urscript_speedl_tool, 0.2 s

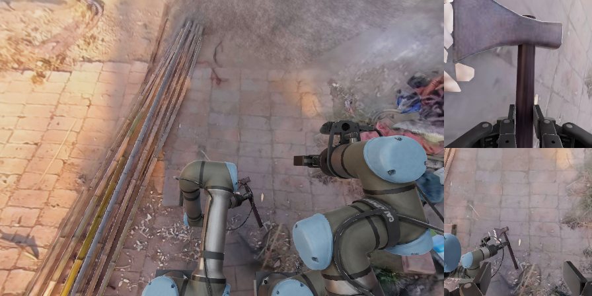R 274 571 295, 0 89 46, 100 2 -4, 87. L 161 1288 422, 67 64 38, 63 -76 17, 25. Camera 1353, -1 86 52, 100 1 0

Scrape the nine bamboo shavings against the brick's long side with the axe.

speedl(in_tool([0.000, 0.000, 0.000, 0.00, 0.00, 0.00]), a=5) # right
rq_move(1) # right
speedl(in_tool([-0.017, -0.091, -0.100, -0.02, -0.35, 0.34]), a=5) # left
rq_move(254) # left
